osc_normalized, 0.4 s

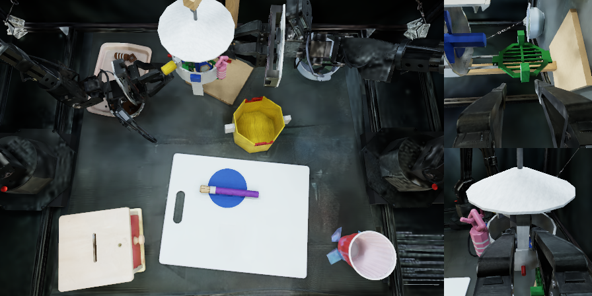R 195 -10 269, 10 99 -3, 100 -10 -1, 13. L 219 123 120, 24 -97 0, -3 -1 -100, 33. Camera -117 2 721, 24 -2 -97, -1 -100 1

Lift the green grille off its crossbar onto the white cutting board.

[0.000, 0.000, 0.000, 0.000, 0.000, 0.000, 1.00, 0.014, -0.019, -0.009, 0.003, -0.013, -0.003, -0.02]
